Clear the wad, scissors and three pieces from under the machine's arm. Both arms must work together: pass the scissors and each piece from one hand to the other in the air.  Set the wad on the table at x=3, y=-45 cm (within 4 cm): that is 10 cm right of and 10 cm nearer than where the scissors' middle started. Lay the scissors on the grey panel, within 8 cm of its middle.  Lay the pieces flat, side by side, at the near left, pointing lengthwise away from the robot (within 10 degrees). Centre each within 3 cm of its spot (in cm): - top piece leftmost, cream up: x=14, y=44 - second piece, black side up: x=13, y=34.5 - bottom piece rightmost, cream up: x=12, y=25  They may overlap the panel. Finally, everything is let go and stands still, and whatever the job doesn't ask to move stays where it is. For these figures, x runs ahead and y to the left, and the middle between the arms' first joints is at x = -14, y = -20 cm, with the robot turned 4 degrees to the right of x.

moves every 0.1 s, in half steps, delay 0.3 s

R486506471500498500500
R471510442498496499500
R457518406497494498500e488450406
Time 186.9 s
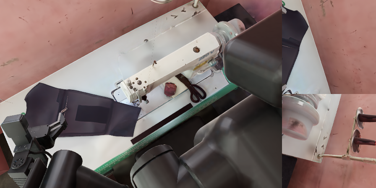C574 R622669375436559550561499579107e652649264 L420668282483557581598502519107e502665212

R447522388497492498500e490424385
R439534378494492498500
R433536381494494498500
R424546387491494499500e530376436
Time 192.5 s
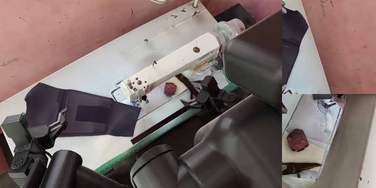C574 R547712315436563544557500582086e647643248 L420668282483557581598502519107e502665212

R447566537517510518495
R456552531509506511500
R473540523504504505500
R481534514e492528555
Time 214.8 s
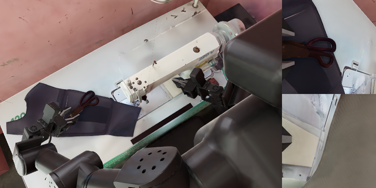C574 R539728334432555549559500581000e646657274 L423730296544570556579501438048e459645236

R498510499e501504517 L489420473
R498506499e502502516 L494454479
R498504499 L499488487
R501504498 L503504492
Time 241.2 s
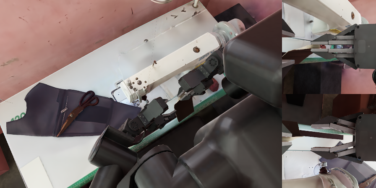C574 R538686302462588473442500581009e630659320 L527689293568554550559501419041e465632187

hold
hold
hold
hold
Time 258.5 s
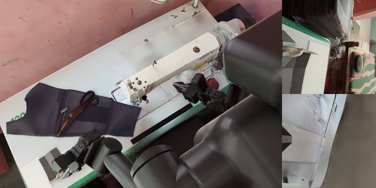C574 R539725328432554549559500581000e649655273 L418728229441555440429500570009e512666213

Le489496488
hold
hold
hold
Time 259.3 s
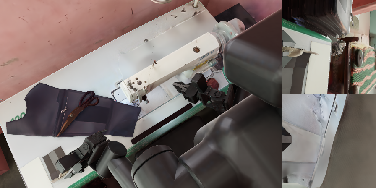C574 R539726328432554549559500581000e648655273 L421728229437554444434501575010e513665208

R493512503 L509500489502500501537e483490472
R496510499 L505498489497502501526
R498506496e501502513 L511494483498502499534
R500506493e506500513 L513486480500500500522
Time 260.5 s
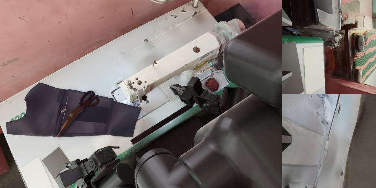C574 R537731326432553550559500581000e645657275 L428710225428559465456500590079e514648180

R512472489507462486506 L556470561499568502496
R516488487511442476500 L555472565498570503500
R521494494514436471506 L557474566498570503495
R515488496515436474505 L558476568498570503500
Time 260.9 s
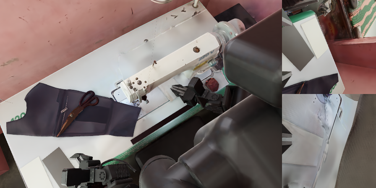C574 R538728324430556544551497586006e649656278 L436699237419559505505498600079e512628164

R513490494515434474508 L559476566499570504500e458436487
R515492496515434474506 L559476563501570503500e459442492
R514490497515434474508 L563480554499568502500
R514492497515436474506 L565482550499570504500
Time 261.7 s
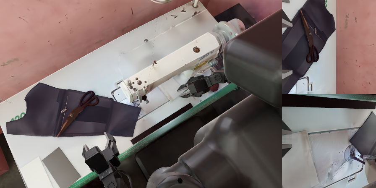C574 R546727318442581491457479588019e655648315 L461689264460554574587499549074e493604159

Re502504494 L579496526499568502500
L582496525500570500500
L593496530500570500500
L598496534502570501500e421520553
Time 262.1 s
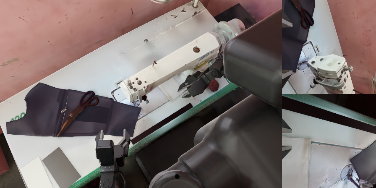C574 R547726318452586484437479575024e652646324 L477687271500554584600500500074e482599162

L612492545502568501500e411528573
L618488554502564501500
L627482563503556499500
L625484564503548499500
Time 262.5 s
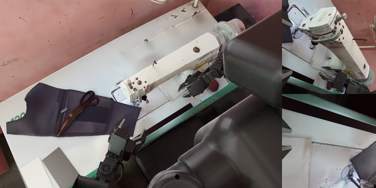C574 R547726318452586484437479575024e652646323 L496687277540555573588500452074e466600174

L608488550500540500500
L594492536499534502500
L553496518500518500500
L522498503501508498500
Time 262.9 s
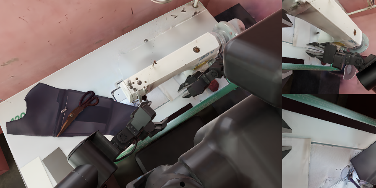C574 R547726318452586484437479575024e652646323 L519684289562554557567500426074e444601203

hold
hold
hold
hold
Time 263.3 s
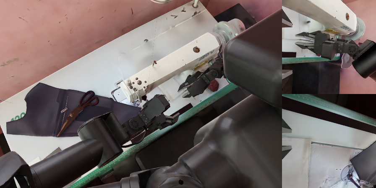C574 R547726318452586484437479575024e652647323 L528684293568554550559500419074e438600222

R498516506500510500500
R495534511500518500500
R498536506498514499500
R500526500498506499500
R500512500500502500476
R500504500500500500476
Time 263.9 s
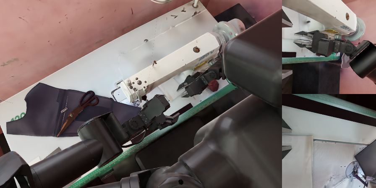C574 R547730319451586487442479579024e651648321 L528684293568554550559500419074e438600222

R500502500500500500486
R500500500500500500492
R500500500500500500492
R500500500500500500492
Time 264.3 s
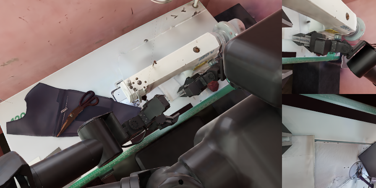C574 R547732320451586488443479580009e651649320 L528684293568554550559500419074e438600222

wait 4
R505476496
R508450491
R505422482495500497492
R504410476490500493492
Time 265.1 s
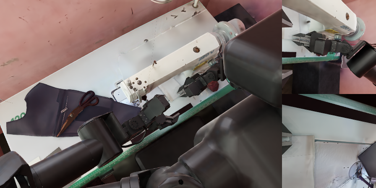C574 R547732319451586488443479580009e651649320 L528684293568554550559500419074e438600222

R496388471487498491492
R494376470483498489492
R483370465484498492492e460514524 L521502512
R477372463487498494492e437522533 L541502525
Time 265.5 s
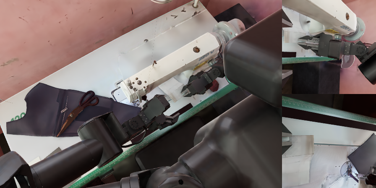C574 R549717315455588483443487581009e652647322 L528684293568554550559500419074e438600223

R467396463493500500492 L563504535500502500495
R464420471 L576508541500502500495
R478458483 L556526528500504500489
R487482494 L532540514498504499492
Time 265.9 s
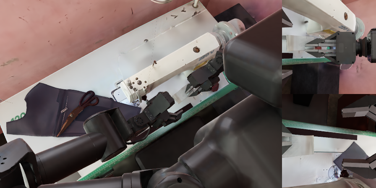C574 R547694308463589473442501582009e645649327 L533684297567554551560501420074e438602231

L510550507498500499488
L504548505500500500491
Re502508487 L500532500499500502460
Re502508487 L502512501500500500460
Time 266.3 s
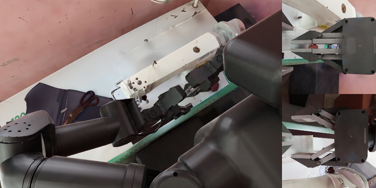C574 R544687305462588473442500581009e636650332 L541690302568554550559501419063e441608245

R501502496 L502500501500500500460
L499500502500500500470
L499498502500500500483
hold
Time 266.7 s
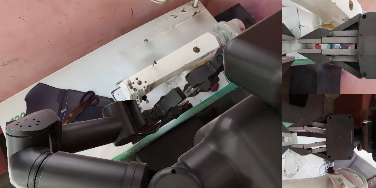C574 R544686305462588473442500581009e636651331 L542695302568554549558501419023e442612247

hold
hold
hold
hold
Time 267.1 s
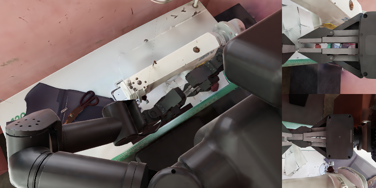C574 R543686305461588473442500581009e636651331 L542695302568554549558501419000e442612247

hold
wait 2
L484490487500500500520
L468480476500500500520
L455476470500498500537
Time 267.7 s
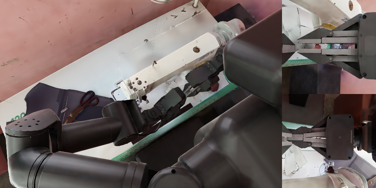C574 R543686305461588473442500581009e636651331 L542695302568554549558501419000e442611246

L454476472500498500526
L454476472500498500536
L456476473500498500524
L471484486500498500515
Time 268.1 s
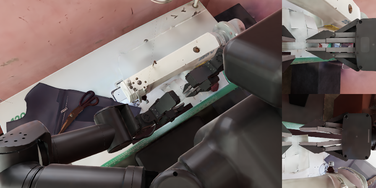C574 R543686305461588473442500581009e636651331 L535690297568554549558500418036e439606236

L487494498
hold
hold
hold
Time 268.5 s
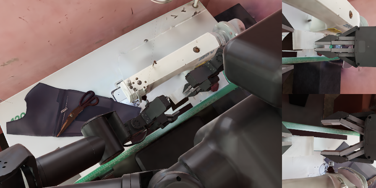C574 R543686305461588473442500581009e636651331 L529687293568554549559500419059e438602227

hold
hold
hold
hold
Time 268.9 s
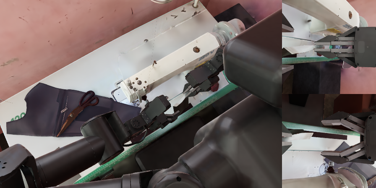C574 R543686305461588473442500581009e636651331 L529687293568554549559500419059e438602226

hold
hold
hold
hold
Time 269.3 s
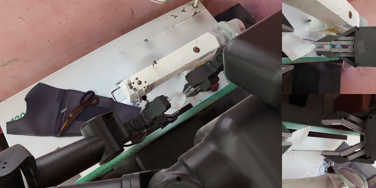C574 R543686305461588473442500581009e636651331 L529687293568554549558500419059e438602226

hold
hold
hold
hold
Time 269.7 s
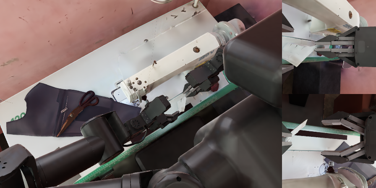C574 R543686305461588473442500581009e636651331 L529687293568554549558500419059e438602226

hold
hold
hold
hold
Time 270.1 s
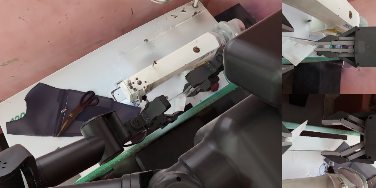C574 R543686305461588473442500581009e636651331 L529687293568554549558500419059e438602226

hold
hold
hold
hold
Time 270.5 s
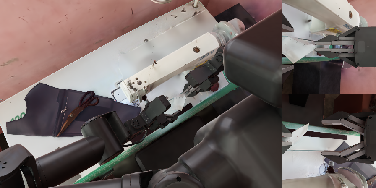C574 R543686305461588473442500581009e636651331 L529687293568554549558500419059e438602226

hold
hold
hold
hold
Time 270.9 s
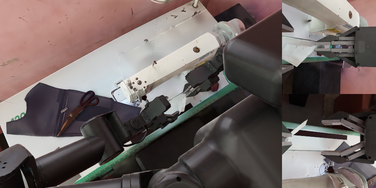C574 R543686305461588473442500581009e636651331 L529687293568554549558500419059e438602226

hold
hold
hold
hold
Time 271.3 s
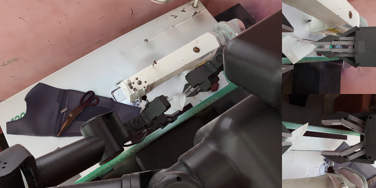C574 R543686305461588473442500581009e636651331 L529687293568554549558500419059e438602226

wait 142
R492494502 L501504496508484503500
R485488504500504500492 L499508490516468506500
R478484507500506500492 L508510474513462502494
R478484507500506500492 L509512472513462502494
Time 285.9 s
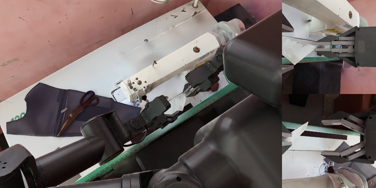C574 R543686305462588473442500581009e636651331 L528687294566554552560502420059e438603226

R477482509502506501492e466524482 L511512473513464502491
R479486503500506500492 L513512473513464502494
R481492497498506499492 L512512474513464502493
R482490502 L512514474513466502495
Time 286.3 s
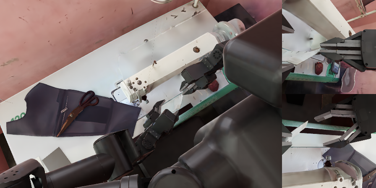C574 R539683307460588475446499584009e630653332 L527688292546548575579515441054e440610222

R488494499 L515512481506482499500
R494498501 L516508487
L506500499
L502500501
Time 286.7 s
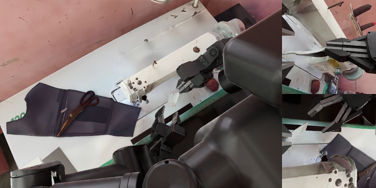C574 R536680307460588476448500586009e624657328 L527690289525540588591522465047e443620224

hold
hold
hold
hold
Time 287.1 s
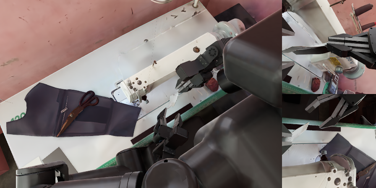C574 R536680307460588476448500586009e623657328 L528691288524540588591521465047e444622224

hold
hold
hold
hold
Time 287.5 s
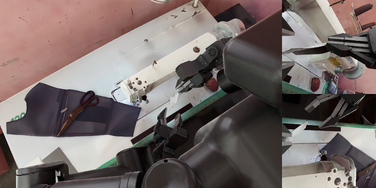C574 R536680307460588476448500586009e623657328 L529691288524540588591521465047e444622224

hold
hold
hold
hold
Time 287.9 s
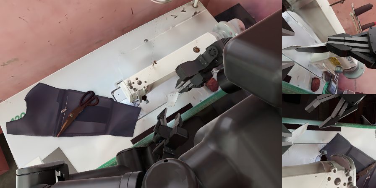C574 R536680307460588476448500586009e623657328 L529691288524540588591521465047e444622224

hold
hold
hold
hold
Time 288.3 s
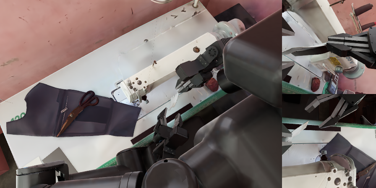C574 R536680307460588476448500586009e623657328 L529691288524540588591521465047e444622224

hold
hold
hold
hold
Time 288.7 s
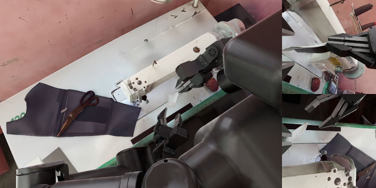C574 R536680307460588476448500586009e623657328 L529691288524540588591521465047e444622224

hold
hold
hold
hold
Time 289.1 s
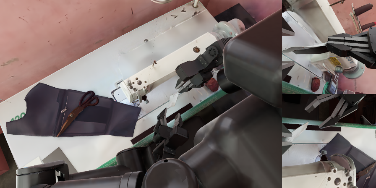C574 R536680307460588476448500586009e623657328 L529691288524540588591521465047e444622224

hold
hold
hold
hold
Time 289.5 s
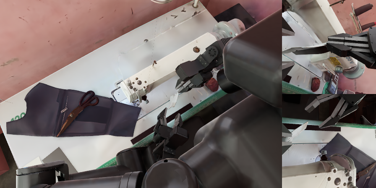C574 R536680307460588476448500586009e623657328 L529691288524540588591521465047e444622224

hold
hold
hold
hold
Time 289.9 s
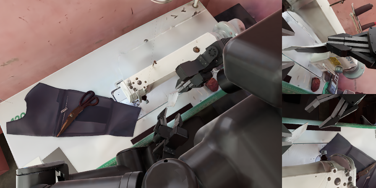C574 R536680307460588476448500586009e623657328 L529691288524540588591521465047e444623225

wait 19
L509498523500500500495
L518496545502500501495
L524492557503500499493
L524492554501502498495
L521492548
L519494544
L512496525502500501461
